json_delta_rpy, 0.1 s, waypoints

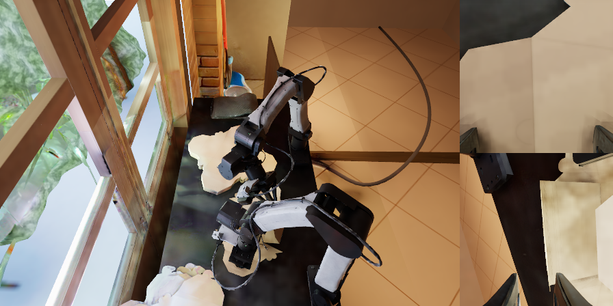R 148 55 138, -49 49 -73, 68 -31 -66, 25. L 231 178 15, 10 -5 -99, -32 -95 1, 76. Camera 256 606 936, 3 -69 -72, -100 -4 0

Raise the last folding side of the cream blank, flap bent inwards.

{"right": {"position": {"x": 0.9, "y": 15.4, "z": 24.7}, "rotation": {"roll": 1.8, "pitch": -9.9, "yaw": 1.0}, "grip": 0.19}, "left": {"position": {"x": -22.6, "y": 9.7, "z": -17.0}, "rotation": {"roll": 2.0, "pitch": 5.5, "yaw": 0.8}, "grip": 0.77}}
